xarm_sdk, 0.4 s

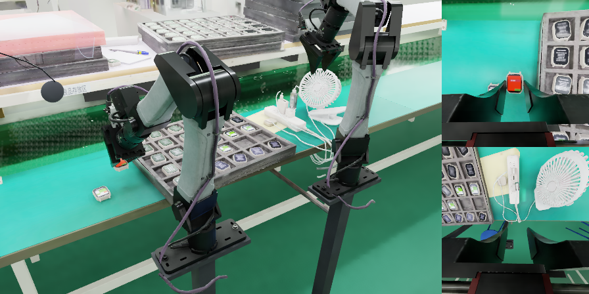R 283 -361 241, 42 1 -91, 0 -100 -1, 47. L 345 301 68, 76 18 -63, 13 -98 -12, 39. Camera -495 484 584, 74 -45 -50, -52 -85 0
right.set_servo_cartesian([283.4, -360.7, 241.3, -179.5, -25.0, -0.1])
right.set_gripper_position(457)
left.set_servo_cartesian([345.3, 300.6, 68.0, -169.1, -50.3, -0.7])
left.set_gripper_position(384)

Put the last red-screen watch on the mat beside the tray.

right.set_servo_cartesian([283.5, -360.6, 241.6, -179.6, -25.1, 0.0])
right.set_gripper_position(453)
left.set_servo_cartesian([354.4, 302.1, 65.4, -167.2, -51.8, -3.2])
left.set_gripper_position(265)
